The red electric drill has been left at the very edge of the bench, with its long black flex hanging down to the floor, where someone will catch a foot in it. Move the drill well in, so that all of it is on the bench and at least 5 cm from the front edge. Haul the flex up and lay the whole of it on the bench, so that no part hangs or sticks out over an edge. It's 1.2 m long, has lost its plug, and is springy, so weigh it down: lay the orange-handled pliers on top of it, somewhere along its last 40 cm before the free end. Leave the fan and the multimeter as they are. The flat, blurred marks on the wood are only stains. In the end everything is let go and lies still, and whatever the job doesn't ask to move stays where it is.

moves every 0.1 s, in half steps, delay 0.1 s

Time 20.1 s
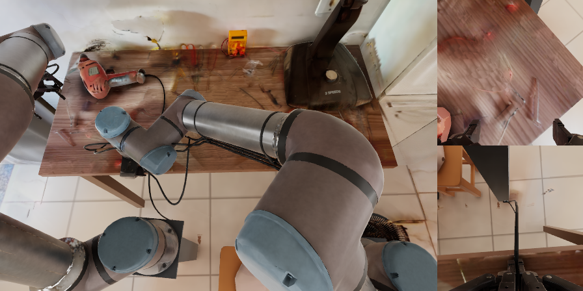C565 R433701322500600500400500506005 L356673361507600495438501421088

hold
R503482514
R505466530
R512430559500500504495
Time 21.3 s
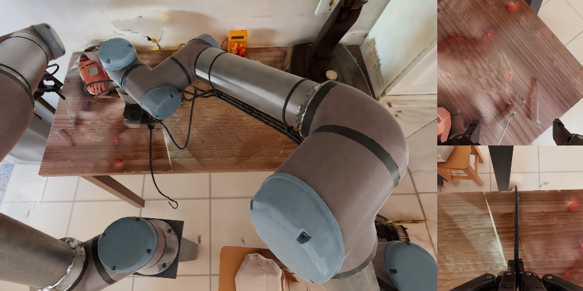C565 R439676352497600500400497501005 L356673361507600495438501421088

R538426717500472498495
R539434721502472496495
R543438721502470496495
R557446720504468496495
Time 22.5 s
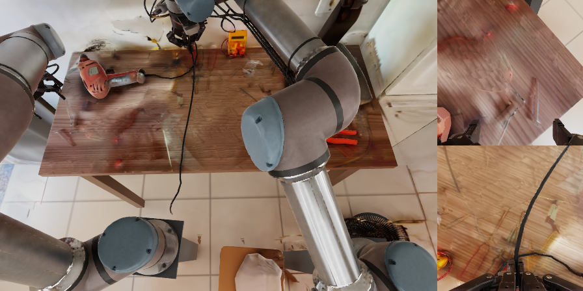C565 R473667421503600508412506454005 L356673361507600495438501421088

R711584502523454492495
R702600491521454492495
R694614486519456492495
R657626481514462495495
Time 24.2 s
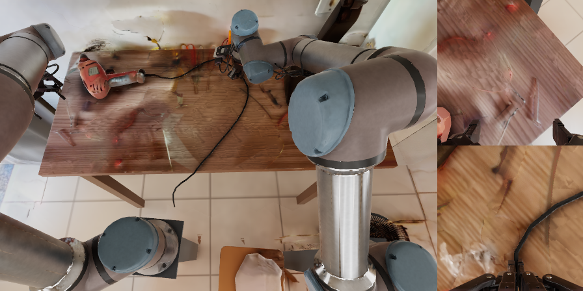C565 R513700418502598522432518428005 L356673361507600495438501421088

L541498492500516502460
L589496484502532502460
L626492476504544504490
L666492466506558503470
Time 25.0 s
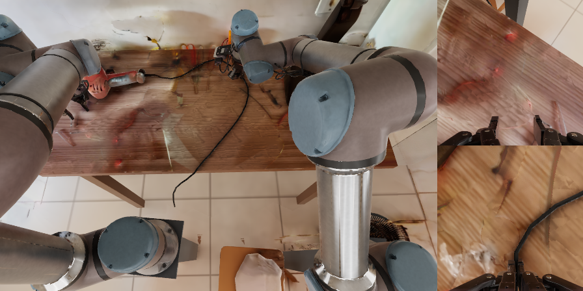C565 R514700418502598522432517428005 L382672357504600496417501445046

L720496445506580503500
L719498439506580503500
L719502435506580503500
L716504430504580502500
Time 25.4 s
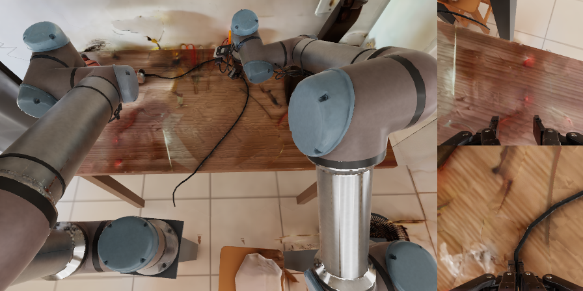C565 R514700418502598522432518428005 L412671350501600498402501479046

L716508424504580502500
L713512416502582502500
L711516412502582502500
L708524408500582500500
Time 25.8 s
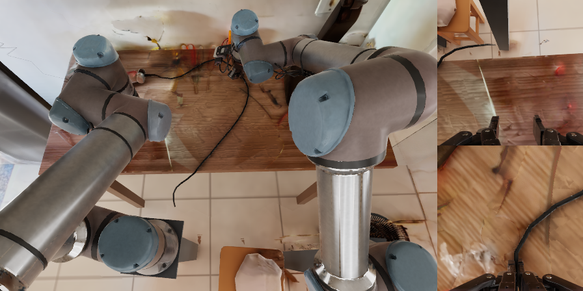C565 R514700418502598522432518428005 L438672341500600500401500512046

L704532407500580500500
L690552410500574500500
L677572413500568500500
L644574428500554500500
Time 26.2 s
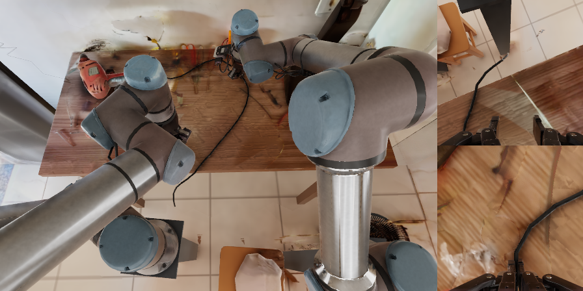C565 R514700418502598522432518428005 L460675332500600500408500540046

L615572441500544500500
L576554459500528500500
L546536474500518500500
L525520486500510500500
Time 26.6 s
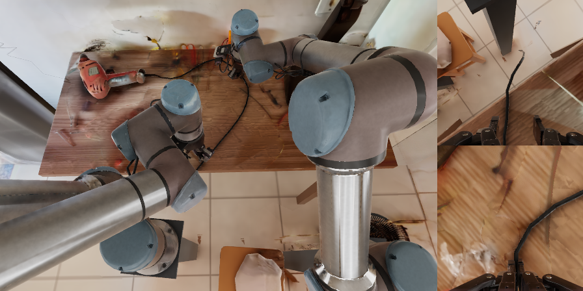C565 R514700418502598522432518428005 L475683325500600500418500557046

L511510491
L506506495
L502504498
hold
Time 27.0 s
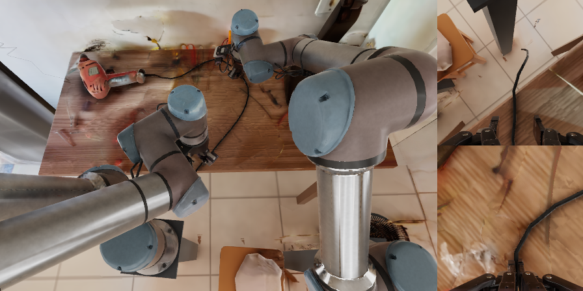C565 R514700418502598522432518428005 L477685323500600500420500560046

hold
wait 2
L498518500500496500500
L498538502500494500500
L498560502500492500500
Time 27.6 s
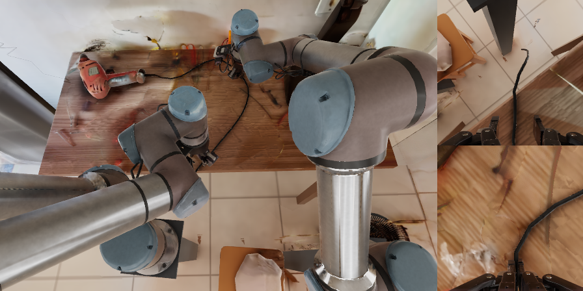C565 R513700418502598522432518428005 L477686323500600500420500560046

L496578502500490500500
L498580500500492498500
L498578500
L498562500
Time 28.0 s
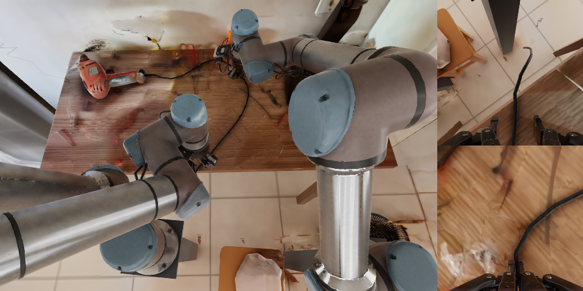C565 R513700418502598522432518428005 L477694324500600500418500557046

L498548500
L498530500500500500460
L500518500500500500460
L500508500500500500460
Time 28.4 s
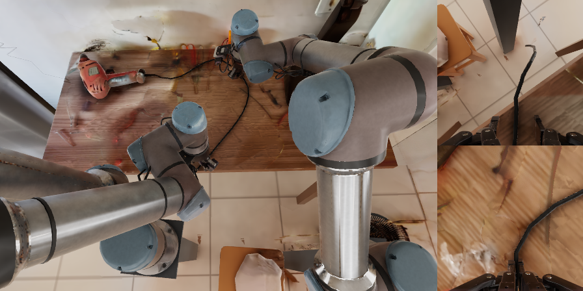C565 R513700418502598522432518428005 L477701324500600500417500556046

hold
L500502500500500500467
L500500500500500500482
L500500500500500500495
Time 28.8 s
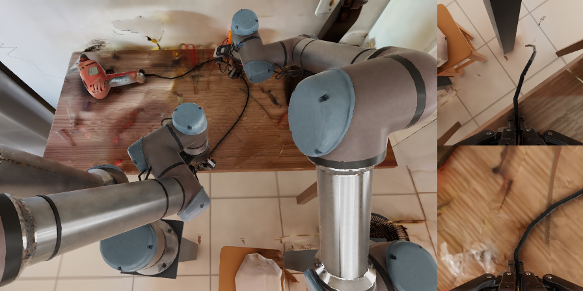C565 R514700418502598522432518428005 L477701323500600500417500556006

L500500500500500500495
L500500500500500500495
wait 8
L495482509500504500496
L490464517500508500496
L479426536500518500496
L471392551500526500496
L458362570500536500496
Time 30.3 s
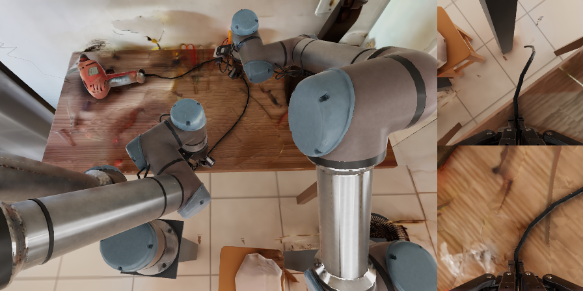C565 R514700418502598522432518428005 L475696326500600500420500560005

L448340585500544500496
L435336604500556500496
L427340621502564500496
L420356636502574500496
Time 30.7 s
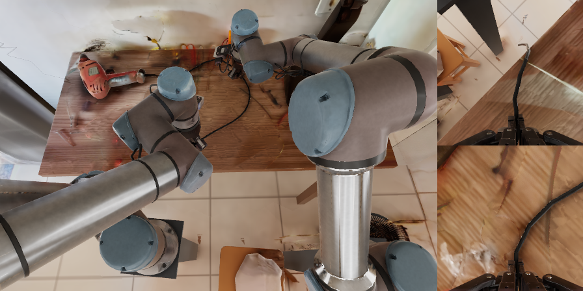C565 R514700418502598522432518428005 L470681335500600499431500572005

L415374645502580500496
L414394651500586502496
L412408655500588502496
L414424655500590502496
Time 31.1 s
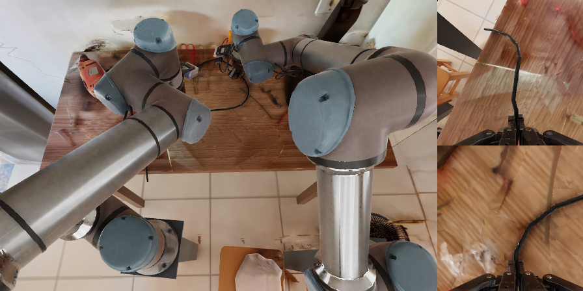C565 R514700418502598522432518428005 L461665352500600500458500591005

L416436654500590500496
L432492631500582500496
L450544607500574500496
L480606562500554500496
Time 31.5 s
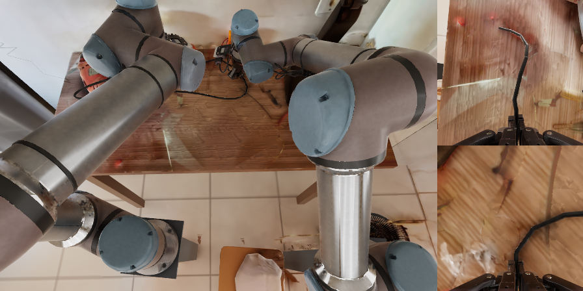C565 R514700418502598522432518428005 L452658369500600500493500600005

L504650526500536500496
L522676494500522500496
L530690475500514500496
L531676471500508500496
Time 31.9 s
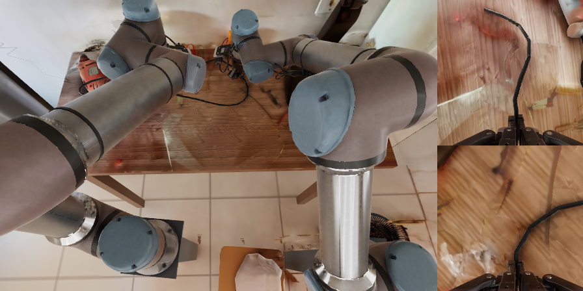C565 R514700418502598522432518428005 L451676374500600500512500599005

L527656471
L518630480
L511608487
L505574491
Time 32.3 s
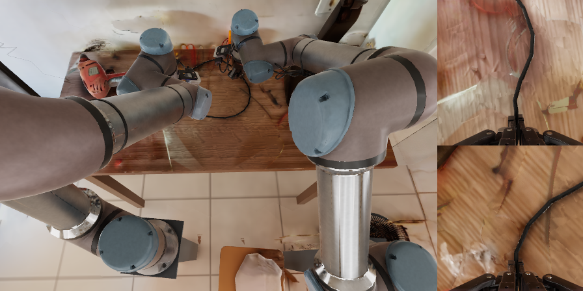C565 R514700418502598522432518428005 L454694371500600500514500599005

L504548496
L502526498
L502512498
L500506500
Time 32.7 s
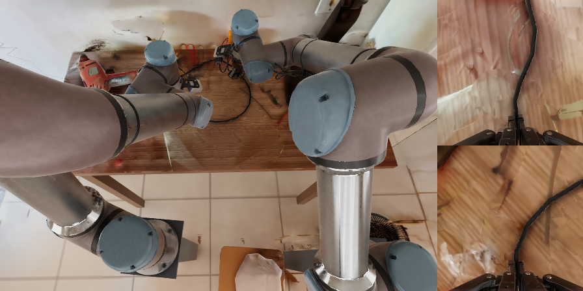C565 R514700418502598522432518428005 L455700371500600500514500599005

hold
hold
hold
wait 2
R500500500500500500540 L500500500500500500540
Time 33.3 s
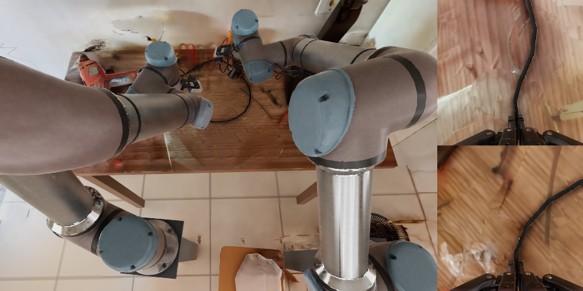C565 R514700418502598522432518428005 L455700371500600500514500599005

R500500500500500500540 L500500500500500500540
R500500500500500500540 L500500500500500500540
R500500500500500500540 L500500500500500500540
R500500500500500500527 L500500500500500500529
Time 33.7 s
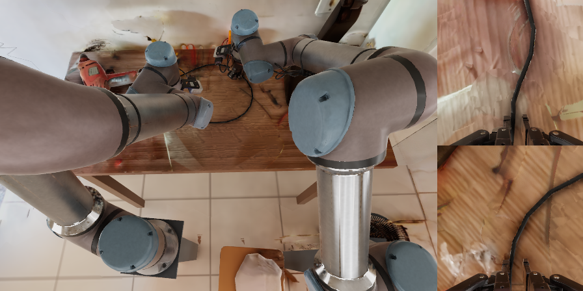C565 R514700418502598522432518428027 L455700371500600500514500599024

R500500500500500500511 L500500500500500500515
hold
hold
hold
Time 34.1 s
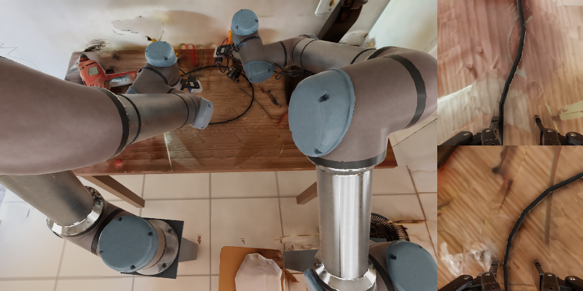C565 R514700418502598522432518428045 L455700371500600500514500599045

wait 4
R498482496 L500480500
R495462490 L500458500
R490426463500498500533 L490418497
R488396439500496500533 L480382498500498500500
R494394392498490500533 L433380488500488500500
R500400353496486500533 L387386478500480500500
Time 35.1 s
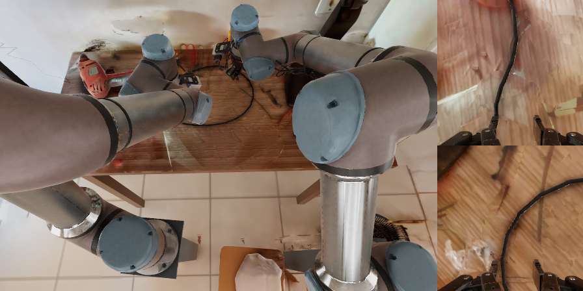C565 R513693415502598522433518428053 L454693371500600500514500599046

R515416322492480501518 L344410468500472500500
R528430303488478499500 L316430463500466500500
R558442300486474499500 L301446458500464500500
R582452304484470499500 L293454457500462500500
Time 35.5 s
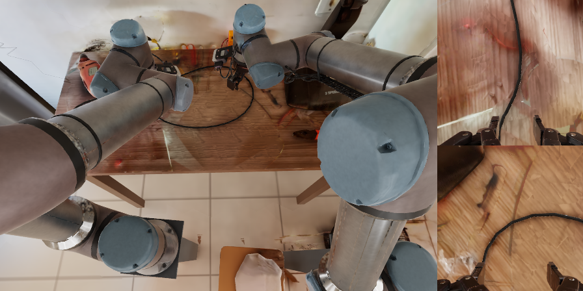C565 R514682396500598519438515423078 L437681368500600499503501600046

R611460317482468498500 L289460455500462500500
R635468329480466498500 L289462455502460500500
R654474341478466498500 L287462456502460500500
R665478352478464498500 L287462456502460500500
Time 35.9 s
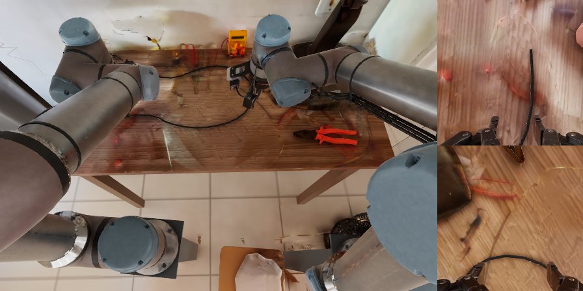C565 R526676373499599512449510415078 L412677363500600499487501599046

R679486369480464498500 L287462456500460500500
R688492384482462498500 L287464456500462500500
R701500411486460497500 L295466457500462500500
R709508432490460497500 L303468458500464500500
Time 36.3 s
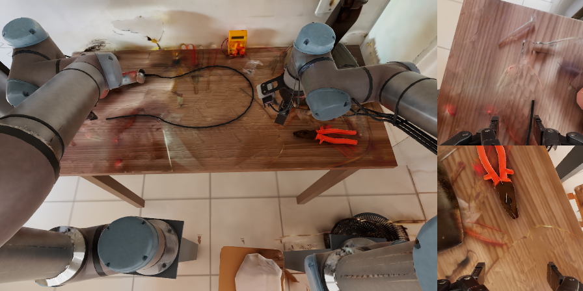C565 R550674356499600503464502407078 L384672357500600500469500595046

R711516456494460499500 L334474463500470500500
R712522472496460498500 L360478469500476500500
R691534484498464500500 L406486479500484500500
R668544492500470500500 L440490485500490500500
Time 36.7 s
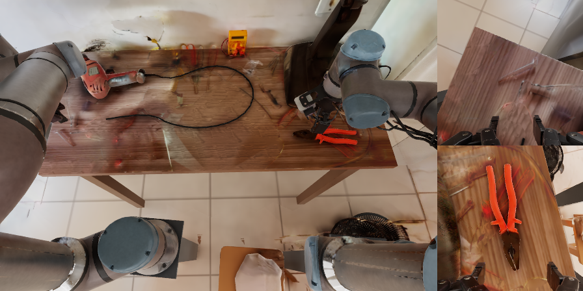C565 R572676352500600500479500402078 L366669354500600500458500591046

R628560494500478500500 L467494493
R596576497500484500500 L484498498
R564584498500490500500 L492498499
R544586498
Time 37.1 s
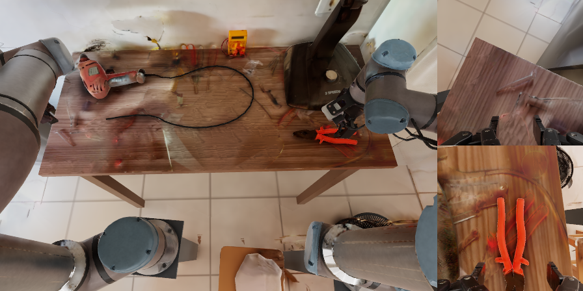C565 R590683351500600500490500401078 L360668352500600500455500589046

R526566498
R516544499
R508526499
R504514500
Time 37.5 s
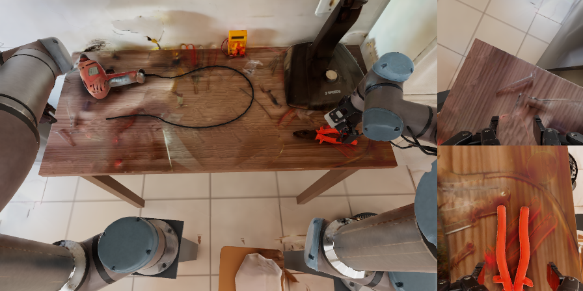C565 R593690351500600500491500400078 L360668352500600500455500589046

R502506500
hold
hold
hold
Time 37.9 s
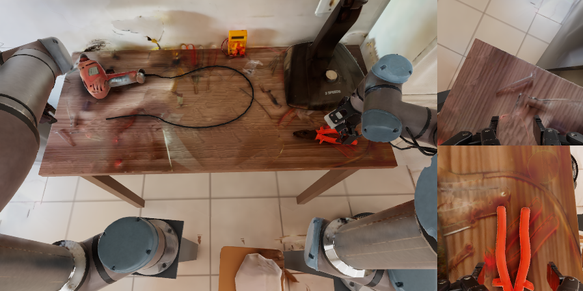C565 R593692351500600500491500400078 L360668352500600500455500589046

hold
R498516500
R496530502500502500500
R496544502
R496552502
R496554502
R498552502
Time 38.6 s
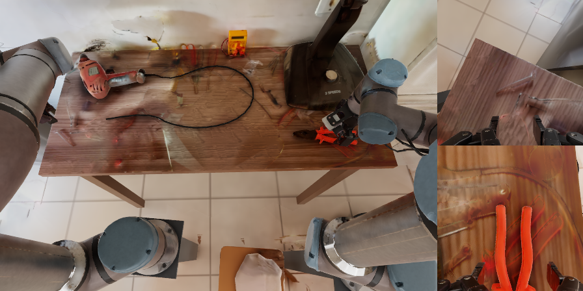C565 R593696351500600500490500400078 L360668352500600500455500589046

R498544500
R498534500
R498522500500502500460
R498510500500502500460
